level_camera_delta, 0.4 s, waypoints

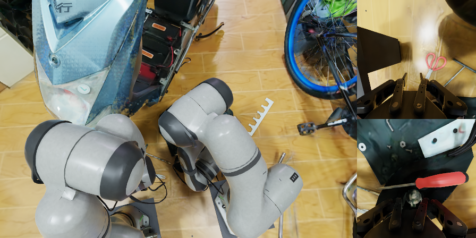R 68 1187 146, 0 100 -5, 100 0 0, 46. L -156 1080 30, 5 95 -32, -14 33 93, 40. Camera 1212, 0 95 31, 100 0 0

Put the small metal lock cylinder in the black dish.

R500496500500500500515 L499500500500500500501
